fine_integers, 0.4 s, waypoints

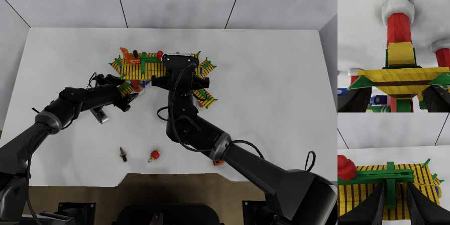R 416 -31 214, 85 -3 -53, -4 -100 -1, 25. L 409 136 79, 48 -53 -70, 75 66 2, 62. Camera 121 4 750, 29 0 -96, 0 -100 0
41567,-3063,21379,27372,-626,15189,2521,40929,13600,7883,9934,21576,-3913,6191

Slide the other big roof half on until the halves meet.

37567,-3044,23379,27389,-550,15199,2612,38943,16609,10883,9436,21857,-3980,6238
